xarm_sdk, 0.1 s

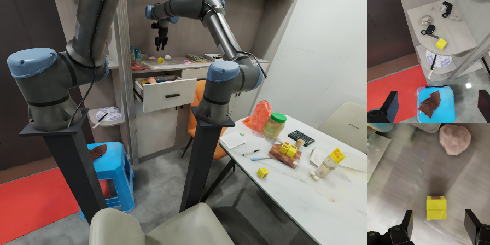R 868 -152 341, 12 13 -99, 73 -68 0, 60. L 378 368 672, 50 0 -86, 2 -100 1, 87. Camera -565 -3 620, 79 -24 -57, -22 -97 11
right.set_servo_cartesian([867.6, -151.7, 341.4, -179.9, -9.8, 47.1])
right.set_gripper_position(586)
left.set_servo_cartesian([378.2, 368.2, 671.6, 179.4, -30.1, 1.2])
left.set_gripper_position(848)

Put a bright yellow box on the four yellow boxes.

right.set_servo_cartesian([871.6, -147.6, 334.0, -179.9, -9.9, 47.1])
right.set_gripper_position(581)
